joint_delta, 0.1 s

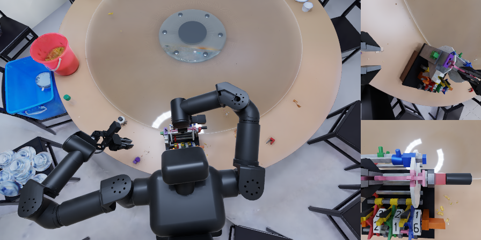R joints -109 -11 112 -108 77 -68 4, 321 -17 192, 0 -1 -100, -100 -1 0, 6. L joints -75 104 -90 -132 56 35 -50, 256 290 219, 0 -64 -77, -87 -38 32, 24. Camera 10 4 1258, 33 -1 -94, -9 -100 -2

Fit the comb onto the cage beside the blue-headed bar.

R500503499502498500501494 L500500500500500500500499
